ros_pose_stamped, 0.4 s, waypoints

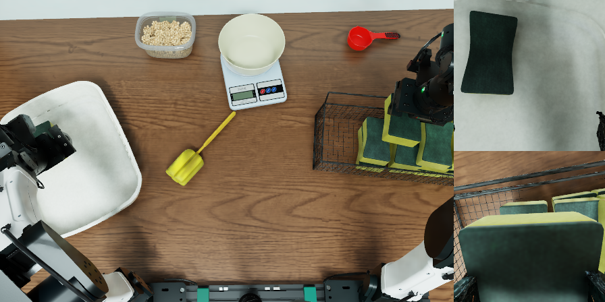R 365 -319 181, 19 5 -98, -22 -97 -10, 56. L 318 453 130, 56 13 -82, 47 -86 18, 89. Camera 17 26 915, 34 3 -94, -1 -100 -4
right_pose: {position: {x: 0.3648, y: -0.3190, z: 0.1813}, orientation: {x: -0.988, y: 0.117, z: -0.094, w: 0.037}}
right_gripper: {position: 0.0556}
left_pose: {position: {x: 0.3177, y: 0.4533, z: 0.1298}, orientation: {x: 0.917, y: 0.263, z: 0.299, w: 0.013}}
left_gripper: {position: 0.0894}

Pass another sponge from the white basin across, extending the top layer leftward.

right_pose: {position: {x: 0.3553, y: -0.3369, z: 0.1445}, orientation: {x: -0.993, y: 0.096, z: -0.075, w: -0.004}}
right_gripper: {position: 0.0519}
left_pose: {position: {x: 0.3044, y: 0.4842, z: 0.0942}, orientation: {x: 0.940, y: 0.235, z: 0.240, w: -0.061}}
left_gripper: {position: 0.0900}
